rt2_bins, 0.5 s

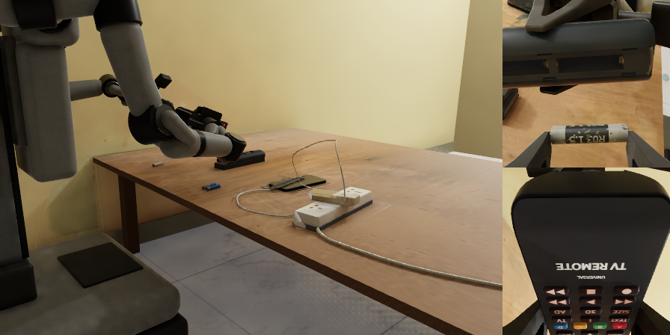R 439 95 158, 13 98 12, 36 -16 92, 46. L 392 160 161, 16 -93 -32, -93 -25 26, 42. Camera -258 -1025 341, 62 75 -25, 77 -64 0

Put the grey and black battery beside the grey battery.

0 128 128 128 128 128 128 254 117 152 95 167 120 128 149
